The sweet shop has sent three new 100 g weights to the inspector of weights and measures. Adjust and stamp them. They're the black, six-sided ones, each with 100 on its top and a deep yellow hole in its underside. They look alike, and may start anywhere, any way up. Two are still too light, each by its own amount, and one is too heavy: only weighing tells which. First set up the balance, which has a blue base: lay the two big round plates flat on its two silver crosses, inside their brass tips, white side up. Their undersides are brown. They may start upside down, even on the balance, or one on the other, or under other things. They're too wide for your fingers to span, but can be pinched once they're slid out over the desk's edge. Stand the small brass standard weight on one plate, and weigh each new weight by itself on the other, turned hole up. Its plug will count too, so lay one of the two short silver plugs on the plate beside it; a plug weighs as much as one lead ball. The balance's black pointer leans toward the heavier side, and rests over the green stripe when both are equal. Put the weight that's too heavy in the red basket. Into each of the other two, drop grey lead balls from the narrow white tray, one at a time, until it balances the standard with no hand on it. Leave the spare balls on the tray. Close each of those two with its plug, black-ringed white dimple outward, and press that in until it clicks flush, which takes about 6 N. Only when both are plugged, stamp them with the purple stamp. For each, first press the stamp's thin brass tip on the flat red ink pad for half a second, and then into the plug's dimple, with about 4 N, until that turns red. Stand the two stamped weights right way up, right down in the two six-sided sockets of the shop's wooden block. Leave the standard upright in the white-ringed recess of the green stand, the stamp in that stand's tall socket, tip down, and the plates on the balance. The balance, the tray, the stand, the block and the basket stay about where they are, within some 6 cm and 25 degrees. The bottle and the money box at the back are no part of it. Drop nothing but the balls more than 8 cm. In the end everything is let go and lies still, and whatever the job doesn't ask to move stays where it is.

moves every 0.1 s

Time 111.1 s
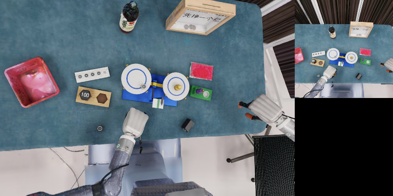C575 R656683248481596482428499570036e664589212 L545711234533593482549500587040e464637185

hold
hold
L500499500500500500513
L499499500500500500513
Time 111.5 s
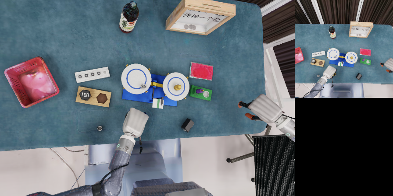C575 R656683248481596482428499570036e664589212 L545711234533593482549500587044e464636185

L498487501500500500508
L497476502
L498483503
L498495502
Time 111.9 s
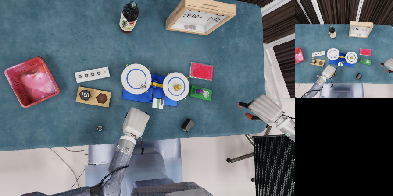C575 R656683248481596482428499570036e664589212 L544705234533593482549500587047e462633187

hold
hold
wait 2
L496493504501502501500
L491486508502504502500
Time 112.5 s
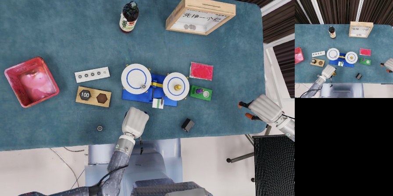C575 R656683248481596482428499570036e664589212 L543703235532593482550500586047e461630189

L492478519504507503496
L494473526505509504500
L500474530505509504494
L505480530503509504495
